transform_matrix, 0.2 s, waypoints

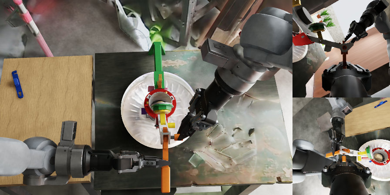R 370 6 202, -35 45 -82, 93 8 -36, 14. L 314 33 170, 7 -100 -2, -43 -4 90, 12. Camera 92 60 959, 43 4 -90, 8 -100 0
right matrix: 0.092 0.931 -0.353 0.370 0.888 0.083 0.452 0.006 0.450 -0.355 -0.819 0.202; gripper: 0.014
left matrix: 0.901 -0.428 0.065 0.314 0.052 -0.043 -0.998 0.033 0.430 0.903 -0.016 0.170; gripper: 0.012

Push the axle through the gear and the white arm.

right matrix: 0.092 0.931 -0.353 0.369 0.888 0.083 0.452 0.012 0.450 -0.355 -0.820 0.202; gripper: 0.000
left matrix: 0.902 -0.428 0.066 0.314 0.053 -0.043 -0.998 0.033 0.430 0.903 -0.016 0.170; gripper: 0.000
